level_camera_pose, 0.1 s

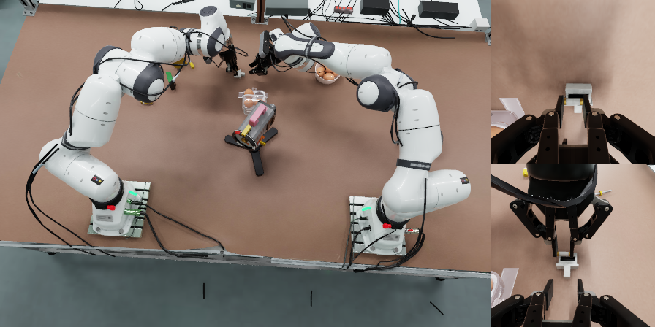R 43 1224 942, -69 72 5, 7 0 100, 36. L -32 1239 940, 27 96 -4, 8 2 100, 27. Camera 1276, 1 93 36, 100 -1 0
R511806486431572505507500600036 L492810485527596496508502600027

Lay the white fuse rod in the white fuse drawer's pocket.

L493812487528596498507500600000
